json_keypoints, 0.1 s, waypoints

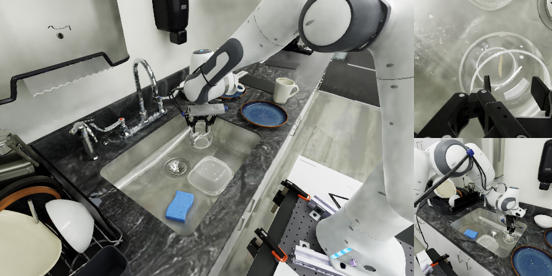R 622 -117 -33, 0 0 -100, 70 71 0, 52. Camera 203 456 543, 42 -63 -66, -81 -59 5
{"arm": {"points": [622.4, -116.6, 86.9, 596.7, -142.2, -33.0, 647.1, -91.1, -33.2]}}

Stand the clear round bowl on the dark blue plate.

{"arm": {"points": [613.3, -121.9, 165.2, 575.8, -160.2, 45.2, 650.8, -83.4, 45.2]}}
